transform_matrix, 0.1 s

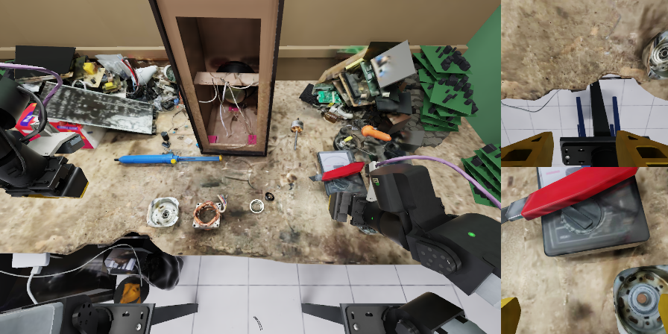R 238 -258 94, 58 -4 -81, -11 -99 -3, 87. L 228 356 181, -1 0 -100, 0 -100 0, 37. Camera 52 -8 556, 53 0 -85, 0 -100 0
right matrix: 0.807 -0.109 0.580 0.238 -0.109 -0.993 -0.036 -0.258 0.581 -0.034 -0.814 0.094; gripper: 0.087
left matrix: 1.000 0.003 -0.006 0.228 0.003 -1.000 -0.001 0.356 -0.006 0.001 -1.000 0.181; gripper: 0.037

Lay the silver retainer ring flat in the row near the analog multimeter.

right matrix: 0.828 -0.290 0.479 0.237 -0.280 -0.955 -0.093 -0.227 0.485 -0.057 -0.873 0.099; gripper: 0.084
left matrix: 1.000 0.003 -0.007 0.228 0.003 -1.000 -0.002 0.356 -0.007 0.002 -1.000 0.181
